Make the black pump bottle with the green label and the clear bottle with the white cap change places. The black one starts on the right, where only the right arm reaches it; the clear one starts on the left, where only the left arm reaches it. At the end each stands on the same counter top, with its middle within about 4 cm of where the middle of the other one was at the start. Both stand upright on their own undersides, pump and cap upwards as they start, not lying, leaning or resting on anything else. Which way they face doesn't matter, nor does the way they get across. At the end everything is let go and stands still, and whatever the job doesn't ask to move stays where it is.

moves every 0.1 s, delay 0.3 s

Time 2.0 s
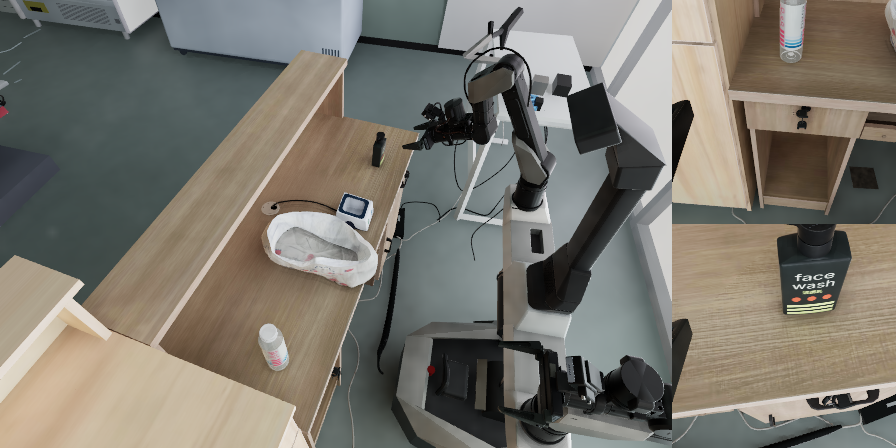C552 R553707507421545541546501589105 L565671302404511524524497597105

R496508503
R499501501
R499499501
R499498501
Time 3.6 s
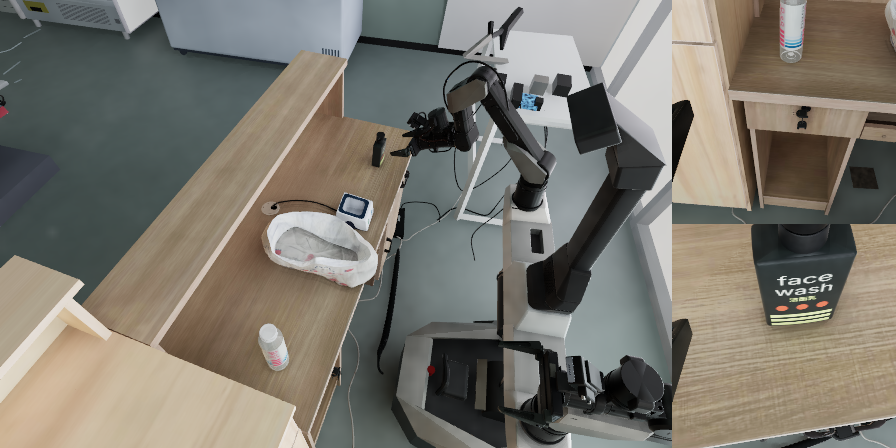C552 R545718514421546541547500589105 L565671302404511524524497597105

R480519514500497501480
R492513507500498499460
R498507503500499499460
R501503501499500500460
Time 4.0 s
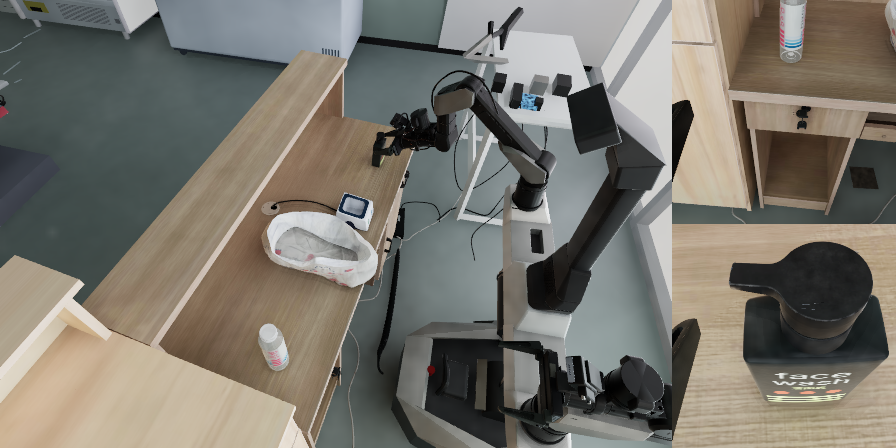C552 R532723521416541536540500592097 L565671302404511524524497597105

R501502500499500500460
R501502500500500500460
R501502500500500499460
R501490500 L494495504499502498500
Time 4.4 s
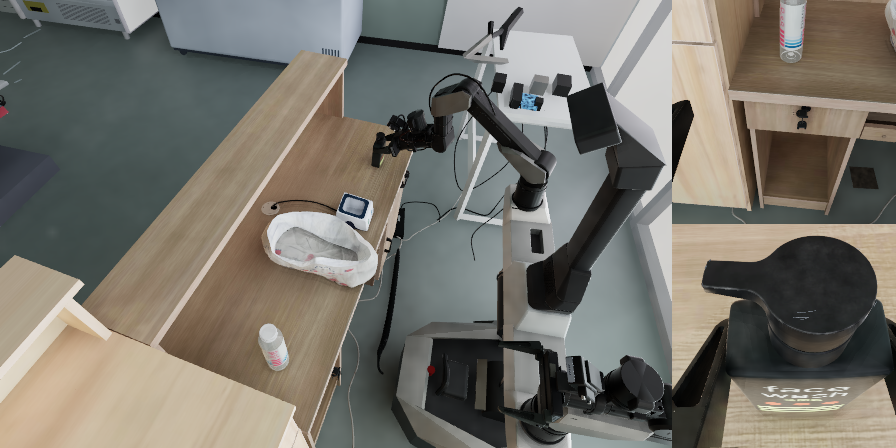C552 R530726522416542535538500592062 L565671302404511524524497597105

R501477500 L489490508497503496500
R500456498500499501490 L477488514496505493500
R497436497502498503490 L467485516495505492500
R493430485503493505490 L461492516495507489500
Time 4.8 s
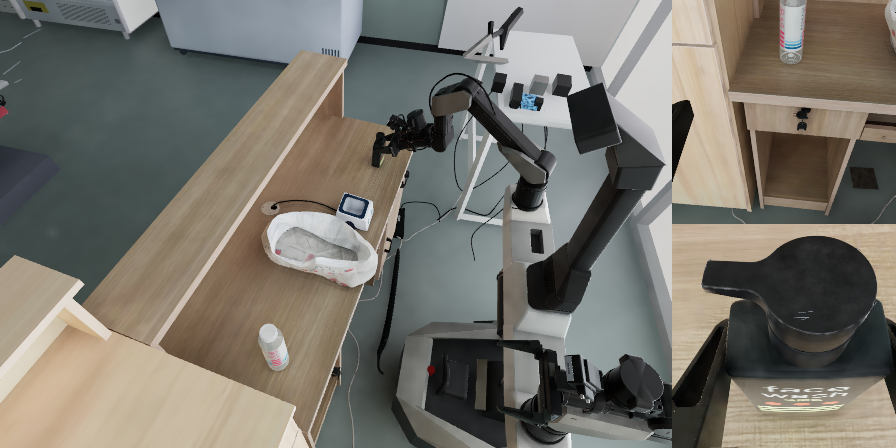C552 R530726522417544534538500592062 L563670303404512526526497597105

R490433471504487506490 L459497514496506490500
R490448454503481505490 L458504507497503491500
R489460441502478503490 L461508510498505492500
R489466437502477503490 L466512514498508493500
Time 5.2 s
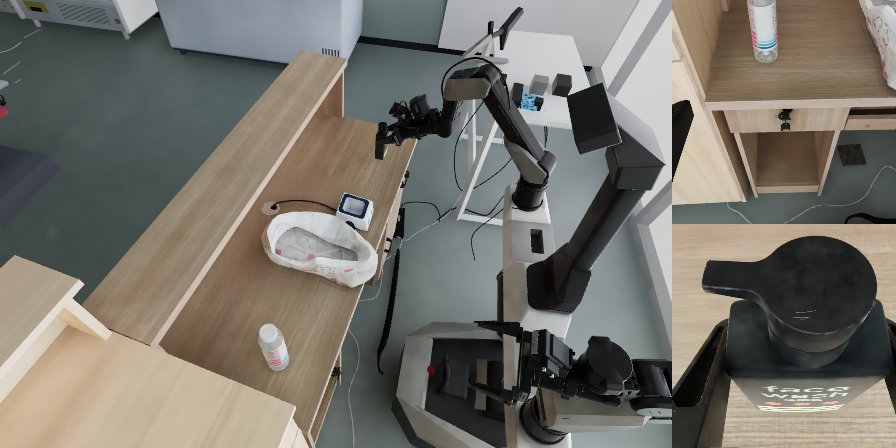C552 R531711518416546528533502595062 L551665310409523535535500594105

R489467436502476503490 L471513522498512494500
R489470436502476504490 L475515534499518496500
R489472435502476504490 L477516544499524497500
R489477433501475503490 L480519548499526497500
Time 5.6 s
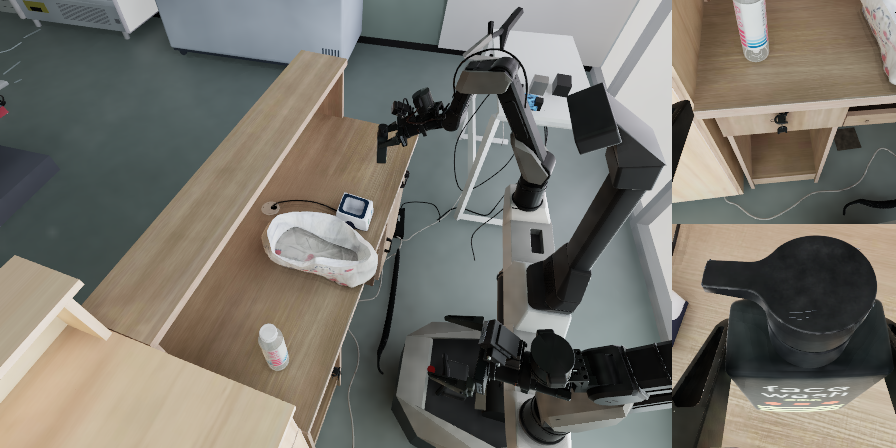C552 R528701497411546502504503600062 L537667315415532542544499590105

R489480433501475503490 L482518548499526498500
R488483433501475504490 L484518549499526498500
R489486432500474504490 L484517549499526498500
R490488432500474503490 L484516549499526499500
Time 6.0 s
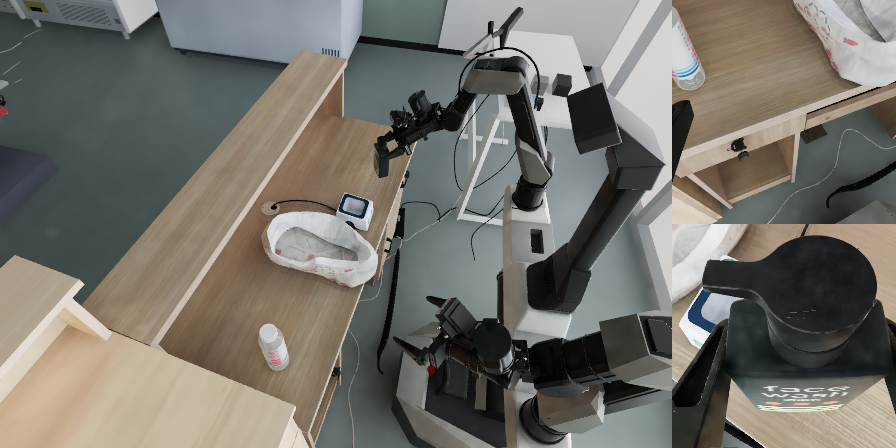C552 R525695472415546474472503596062 L529672332433534566570499571105

R490491432500475502490 L483516548499526499500
R490491431500475502490 L483516548499525499500
R491492431500474503490 L483516548499525499500
R491493431500474503490 L484515547500525499500
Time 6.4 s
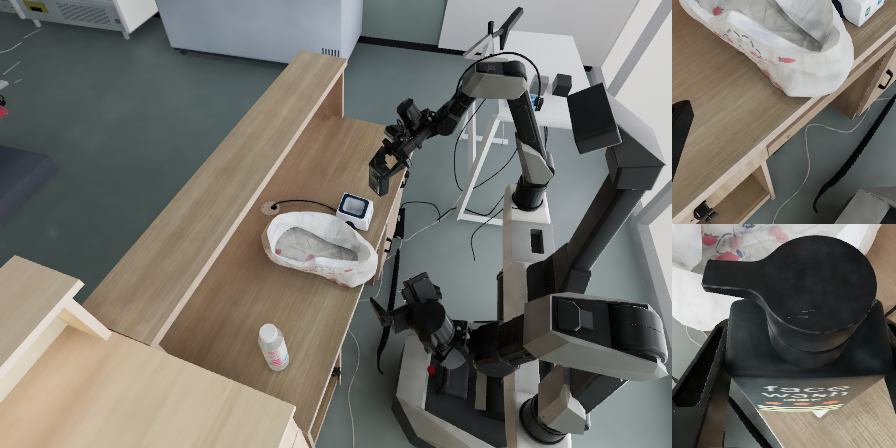C552 R522692448428545447442503581062 L523678351462535586591500541105

R491494431500475502490 L484514546500524499500
R492494434499476501490 L486513541499521500500
R493494436499476501490 L487511538499519500500
R494496452499482502490 L489509533500516500500
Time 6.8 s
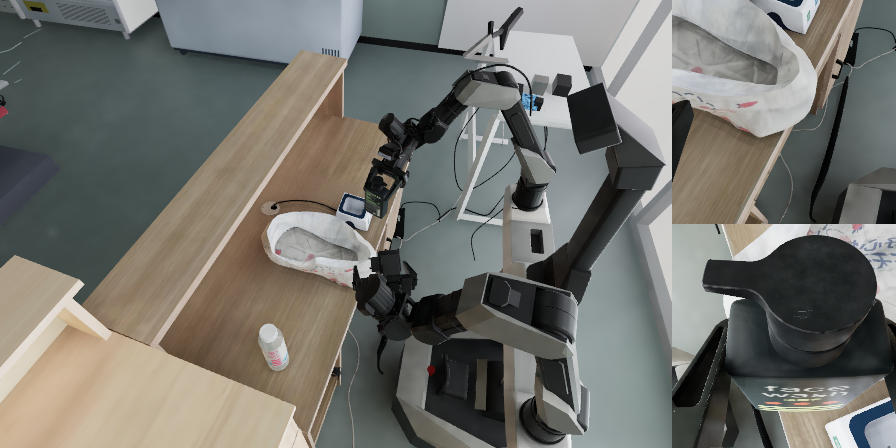C552 R519691423449544426418502557062 L518683369495536593600500506105

R495498465499488502490 L489508529500514500500
R498499482500494501490 L493507521500511499500
R498497492 L494505516500508499500
R499494497 L497502508500504500500
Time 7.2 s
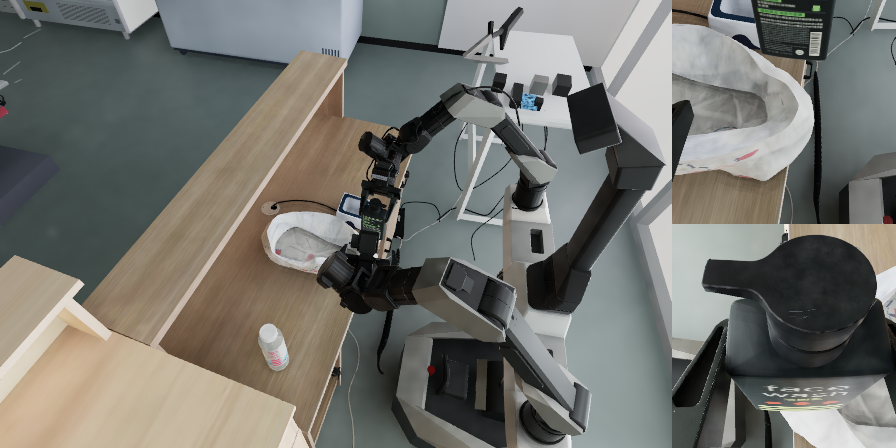C552 R517690403471543415406502533062 L513687382518538591598500480105

R499493498 L498501504
R500493497
R500493497
R500494497
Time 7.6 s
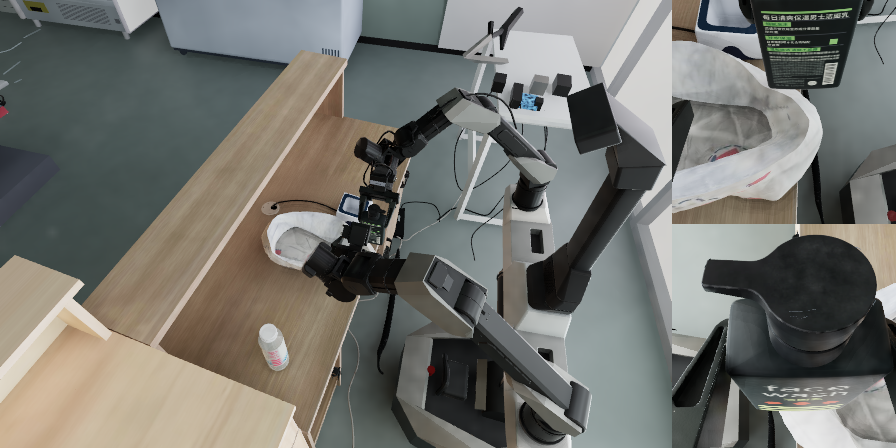C552 R517691401474544414405503530062 L511689387526538589596500472105

R500495498
R500496499
R500498500
hold
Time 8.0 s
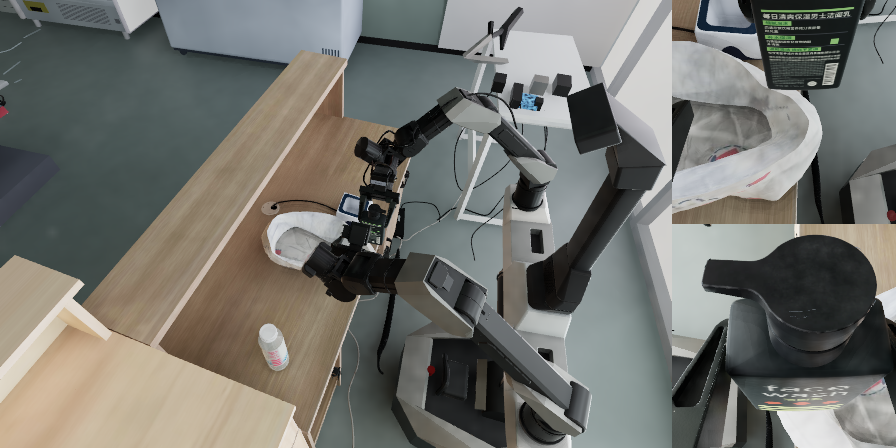C552 R517690400474544414405502530062 L511689387527538589596500471105

hold
hold
L504505512
L508509523
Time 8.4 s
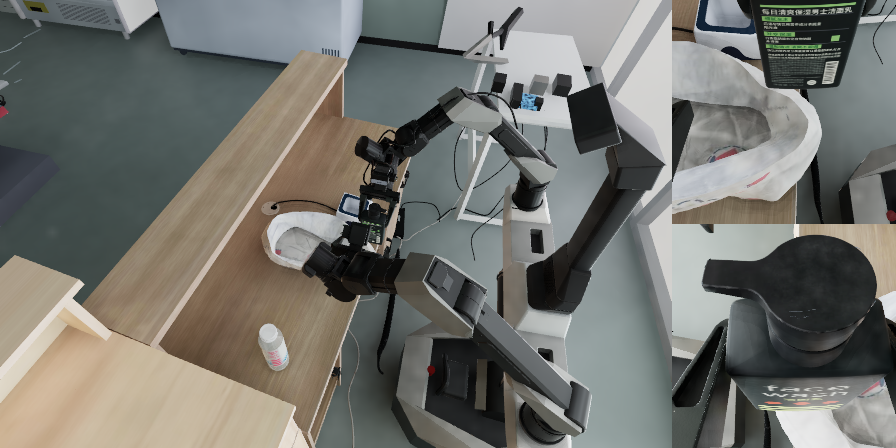C552 R517689400474543414405502530062 L511689387527538589596500471105

L514516536
L515520542
L513517534500500500480
L510512524500500500480
L504505511500500500460
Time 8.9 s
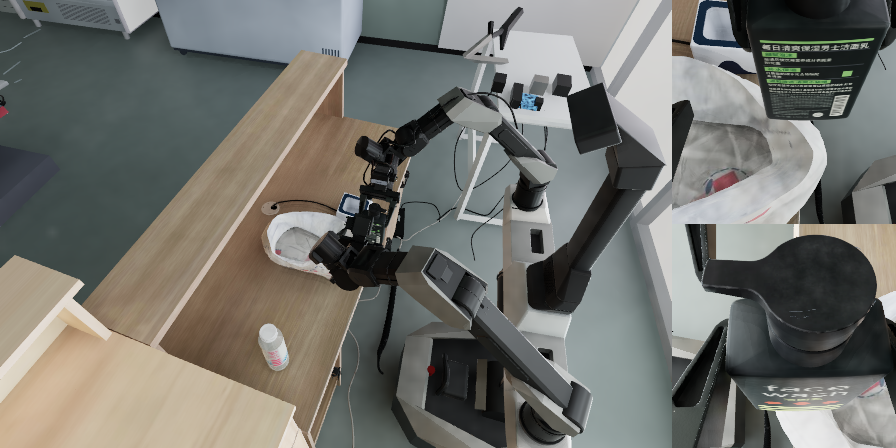C552 R517689400474543414405502530062 L514692397526537589596500472105

L499501503500500501460
L498500500500500501460
L498500500500499500460
L498500499500499500460
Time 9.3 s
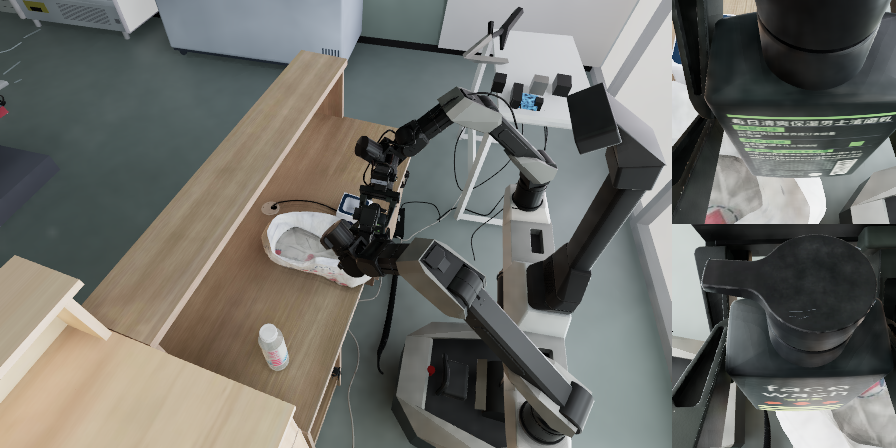C552 R517689400474543414405502530062 L518697406528537589596499471073

L498500499500499501460
L498499500
hold
hold
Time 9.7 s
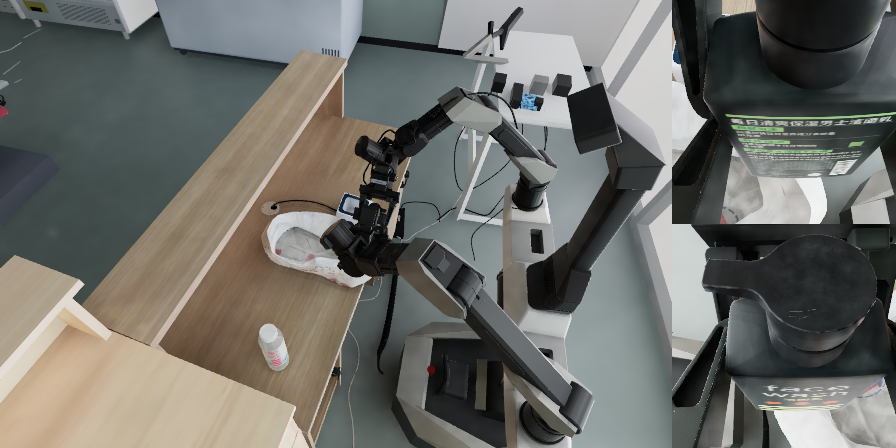C552 R516689400473543414405501530062 L518697406528537589596499470062

hold
hold
R500500500500500500540
R500500500500500500540
